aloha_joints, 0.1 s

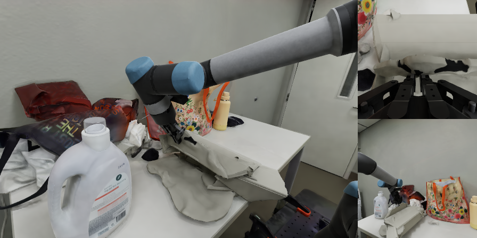R joints -157 -75 98 -102 -121 109, 487 209 174, 6 -54 -84, -99 -11 0, 7. Camera 27 569 446, 74 -59 -32, -60 -80 8
[-2.744, -1.314, 1.712, -1.788, -2.120, 1.908, 0.08]

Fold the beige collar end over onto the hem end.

[-2.697, -1.265, 1.690, -1.764, -2.164, 1.977, 0.00]
